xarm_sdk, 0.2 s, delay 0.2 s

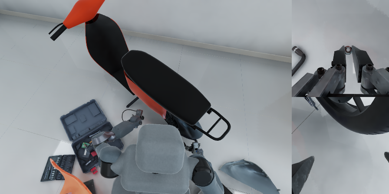R 306 -343 96, 79 19 -59, 24 -97 1, 101. L 553 127 50, 54 -9 -84, -18 -98 0, 11. Camera -94 38 1515, 52 3 -86, 6 -100 0
right.set_servo_cartesian([305.9, -342.6, 95.8, 178.7, -54.1, 14.9])
right.set_gripper_position(850)
left.set_servo_cartesian([553.4, 126.5, 49.5, -179.8, -33.1, -10.2])
left.set_gripper_position(91)

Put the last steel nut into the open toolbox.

left.set_servo_cartesian([548.9, 129.1, 51.7, -180.1, -32.9, -9.6])
left.set_gripper_position(0)
